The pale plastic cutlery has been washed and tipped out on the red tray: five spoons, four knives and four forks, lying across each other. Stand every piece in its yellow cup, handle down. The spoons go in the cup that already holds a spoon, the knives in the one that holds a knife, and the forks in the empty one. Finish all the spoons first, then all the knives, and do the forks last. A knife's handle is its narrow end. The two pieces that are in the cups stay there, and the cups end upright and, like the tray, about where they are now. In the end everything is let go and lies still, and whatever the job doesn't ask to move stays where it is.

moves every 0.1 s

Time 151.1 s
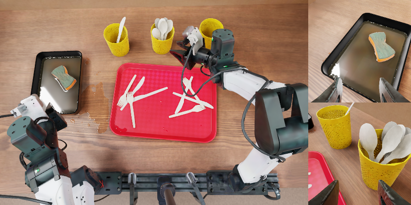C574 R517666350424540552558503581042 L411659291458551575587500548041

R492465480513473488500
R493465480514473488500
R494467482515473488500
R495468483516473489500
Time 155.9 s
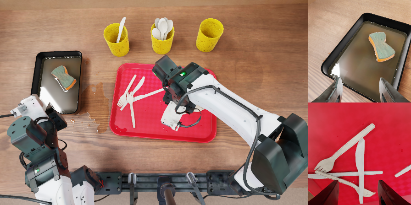C574 R522676300506599510410501543042 L411659291458551575587500548041

hold
R502507504504501498500
R504514508508501496500
R507524512511501494500
R511530514513501492500
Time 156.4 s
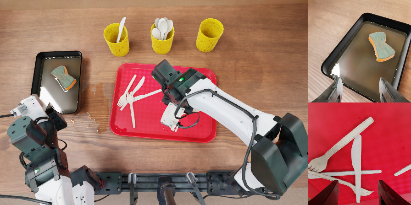C574 R522679302507598517409499542042 L411659291458551575587500548041

R512531513512502491500
R513532510510502491500
R511531507506502493500
R510532503501502493500
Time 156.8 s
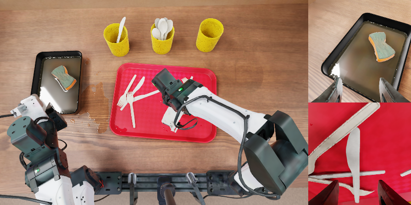C574 R524688306511594532409497542042 L411659291458551575587500548041

R509529500499502494500
R507526500498502496500
R506522499498502497500
R506521499497502497500
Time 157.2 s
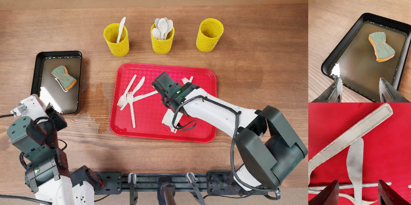C574 R524693307513594532409498542042 L411659291458551575587500548041

R506518498497502497500
R506516498497501497500
R505514498498501497500
R505513499498501497500
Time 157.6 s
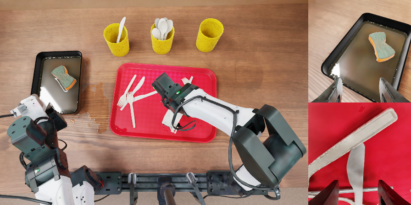C574 R524694307513594532409498542042 L411659291458551575587500548041

R505513499498502497500
R505513499497502497500
R504510499498501498500
R502504499
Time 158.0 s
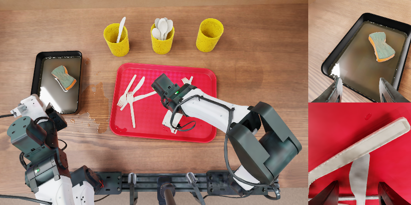C574 R525696306515594531409501542042 L411659291458551575587500548041

R502503499
R502503499
R502503499499501499460
R502503499499501499460
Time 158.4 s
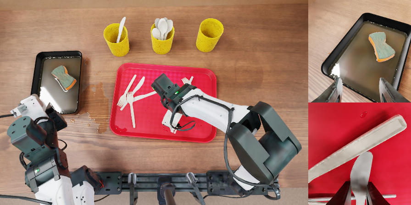C574 R525696307515594532409500542015 L411659291458551575587500548041

R503503498499501499484
R502502498499501500486
R502502498499501499486
R502502498499500499486
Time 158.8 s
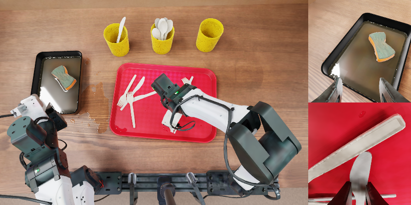C574 R525696307515594532410500543015 L411659291458551575587500548041

R499498503499502500490
R497493507499504500490
R495484511497508501490
R493475514497512503490
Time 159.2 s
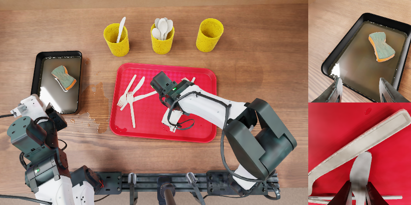C574 R526696306521595525412507547015 L411659291458551575587500548041

R490464514496515508490
R485454512497517513490
R486456508497517515490
R486461505498515515490
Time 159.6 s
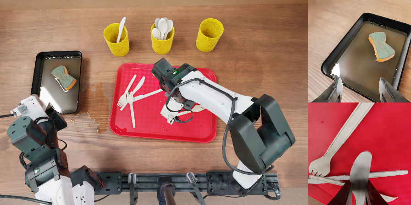C574 R528688307523597512421511561015 L411659291458551575587500548041

R486469506501510513490
R484475508503505512490
R485478508505502510490
R487478508505501509490
